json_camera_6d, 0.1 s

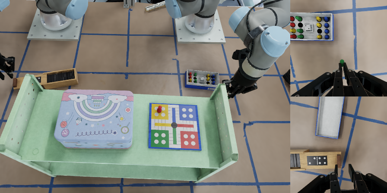R -546 -82 843, -4 49 87, -97 18 -14, 30. L 346 -8 859, -5 49 87, 100 8 1, 8. Camera 807, 5 -49 -87
{"right": {"position": [-0.546, -0.082, 0.843], "rotation": [0.226, 0.853, -0.470, -0.973, 0.178, -0.145], "gripper": 0.030}, "left": {"position": [0.346, -0.008, 0.859], "rotation": [0.061, -0.868, 0.493, 0.997, 0.078, 0.013], "gripper": 0.008}}

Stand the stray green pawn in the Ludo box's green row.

{"right": {"position": [-0.545, -0.082, 0.843], "rotation": [0.226, 0.853, -0.470, -0.973, 0.178, -0.145], "gripper": 0.029}, "left": {"position": [0.268, -0.081, 0.883], "rotation": [0.061, -0.868, 0.493, 0.997, 0.077, 0.013], "gripper": 0.000}}
